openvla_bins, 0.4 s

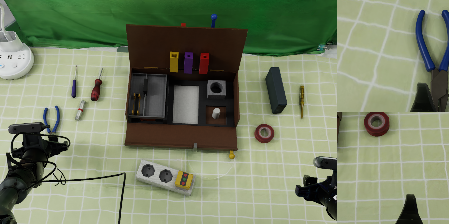R 354 163 863, 3 -17 98, 100 6 -2, 47. L -348 77 1035, -10 -31 95, 99 -14 6, 41. Camera 1027, 0 -42 -91

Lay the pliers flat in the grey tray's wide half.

128 128 128 128 128 128 124 126 127 152 128 128 127 106
